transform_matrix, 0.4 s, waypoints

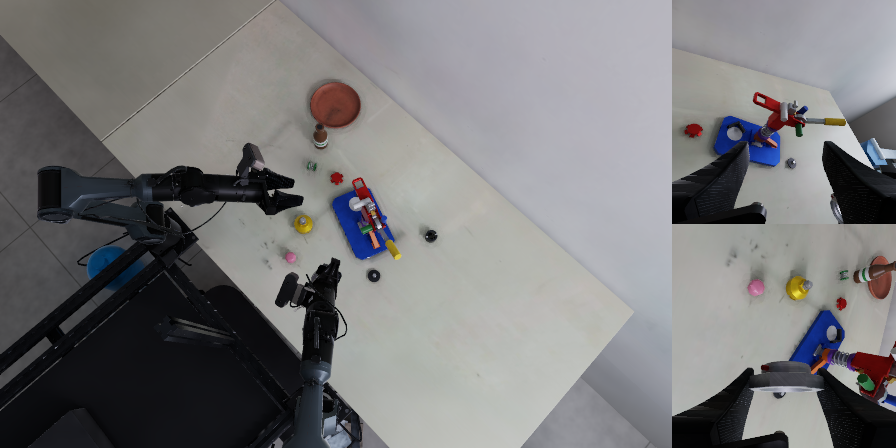R 208 -93 181, 36 41 -84, 81 30 50, 56. L 286 84 279, 73 -55 -41, -28 -78 55, 67. Camera 105 -255 1337, 18 20 -96, 73 -68 0
right matrix: -0.451 0.814 0.365 0.208 0.864 0.297 0.407 -0.093 0.223 0.499 -0.838 0.181; gripper: 0.056
left matrix: 0.628 -0.282 0.725 0.286 0.286 -0.783 -0.552 0.084 0.724 0.554 -0.411 0.279; gripper: 0.067

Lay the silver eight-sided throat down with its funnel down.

right matrix: -0.232 0.894 0.382 0.215 0.728 -0.100 0.678 -0.074 0.645 0.436 -0.628 0.241; gripper: 0.014
left matrix: 0.708 -0.326 0.626 0.217 0.492 -0.408 -0.769 -0.001 0.506 0.853 -0.128 0.297
